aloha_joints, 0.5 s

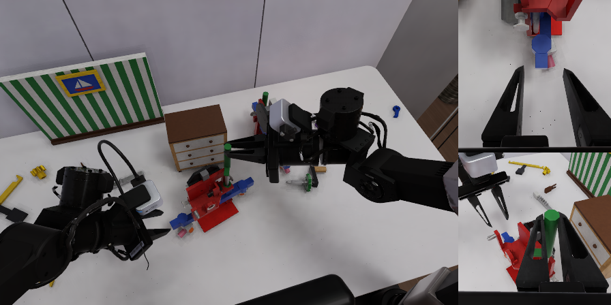R joints 26 95 -52 -30 44 -11, 322 -48 229, 34 93 -17, 94 -34 0, 12. L joints -28 95 -58 20 -26 39, 273 104 97, 19 -62 -76, -96 -30 0, 34. Camera 58 25 663, 51 -13 -85, -26 -97 0
[-0.492, 1.654, -1.019, 0.342, -0.459, 0.677, 0.37, 0.448, 1.665, -0.913, -0.530, 0.761, -0.194, 0.13]

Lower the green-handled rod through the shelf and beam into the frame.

[-0.492, 1.654, -1.019, 0.342, -0.459, 0.677, 0.38, 0.445, 1.689, -0.858, -0.593, 0.766, -0.198, 0.00]
